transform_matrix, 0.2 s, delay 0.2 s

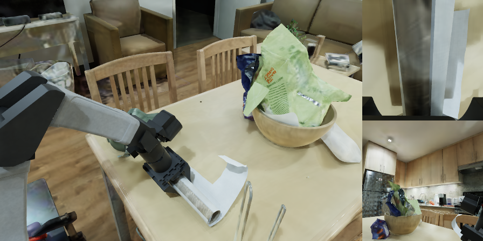R 423 7 33, 41 0 -91, 91 1 41, 41. Camera 134 -363 603, 49 64 -59, 79 -61 0
matrix: -0.008 0.912 0.411 0.423 1.000 0.008 0.000 0.007 -0.003 0.411 -0.912 0.033; gripper: 0.041

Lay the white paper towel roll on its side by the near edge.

matrix: -0.008 0.908 0.418 0.421 1.000 0.010 -0.002 0.006 -0.006 0.418 -0.908 0.037; gripper: 0.030
